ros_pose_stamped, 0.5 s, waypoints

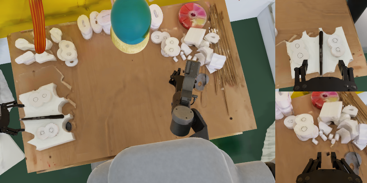R 336 -168 61, 69 -25 -68, -34 -94 0, 22. L 257 388 129, -7 -74 -67, -100 10 0, 71. Camera 108 30 1248, 15 -2 -99, -16 -99 0
right_pose: {position: {x: 0.3355, y: -0.1684, z: 0.0614}, orientation: {x: 0.901, y: -0.159, z: 0.397, w: 0.068}}
right_gripper: {position: 0.0221}
left_pose: {position: {x: 0.2567, y: 0.3879, z: 0.1291}, orientation: {x: 0.615, y: -0.676, z: 0.273, w: 0.302}}
left_gripper: {position: 0.0710}

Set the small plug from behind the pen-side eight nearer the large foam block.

right_pose: {position: {x: 0.3467, y: -0.1860, z: 0.0527}, orientation: {x: 0.894, y: -0.189, z: 0.398, w: 0.083}}
right_gripper: {position: 0.0220}
left_pose: {position: {x: 0.2581, y: 0.3933, z: 0.1384}, orientation: {x: 0.615, y: -0.675, z: 0.273, w: 0.301}}
left_gripper: {position: 0.0720}
